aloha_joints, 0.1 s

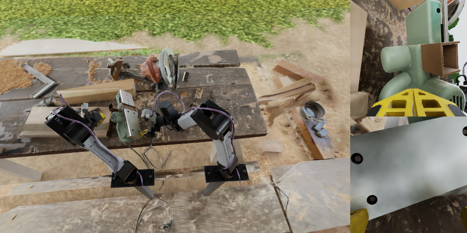R joints 45 114 52 34 -38 -18, 259 177 72, 5 92 -38, 100 -6 -2, 90. L joints 53 125 84 -85 63 53, 304 386 103, 55 -75 -36, 2 -42 91, 0. Camera -198 22 935, 50 -2 -87, -5 -100 -1
[0.920, 2.184, 1.467, -1.487, 1.106, 0.927, 0.00, 0.789, 1.997, 0.900, 0.590, -0.662, -0.310, 0.95]

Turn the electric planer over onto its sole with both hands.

[0.920, 2.162, 1.467, -1.526, 1.122, 0.941, 0.01, 0.826, 2.006, 0.892, 0.615, -0.624, -0.293, 0.95]
